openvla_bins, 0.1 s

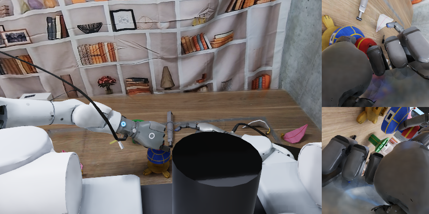R 78 128 991, -91 40 -4, 20 35 -92, 96, tips -46 -118 228, -46 -234 226, -7 -148 128, 12 -151 122, 32 -151 116. L -11 146 988, 16 22 96, 99 -2 -16, 28, tips -40 151 230, -43 190 232, -12 147 136, 10 149 133, 29 151 125. Camera 813, 0 -81 -59

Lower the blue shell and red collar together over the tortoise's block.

126 130 127 127 127 124 255 128 128 128 128 128 128 128 128 128 128 128 128 128 128 128 128 129 129 128 128 128 0 128 128 128 128 128 128 128 128 128 128 128 128 128 128 128
